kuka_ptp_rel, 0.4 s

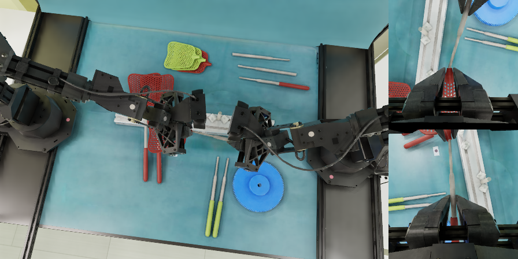R joints 15 -17 41 -25 37 39, -36 -114 163, 12 56 -82, 99 -16 4, 8. L joints -6 4 16 13 40 -23, -23 -1 164, 9 -51 -86, -99 -16 -1, 9. Camera -239 -27 897, 29 2 -96, 11 -99 1

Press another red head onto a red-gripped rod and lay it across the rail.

R: PTP_REL {A1 -3.78, A2 -0.83, A3 1.34, A4 6.33, A5 -3.49, A6 -10.96}
R: GRIP(0.0)
L: PTP_REL {A1 1.19, A2 -0.59, A3 1.01, A4 -3.83, A5 -1.72, A6 7.53}
L: GRIP(0.0)
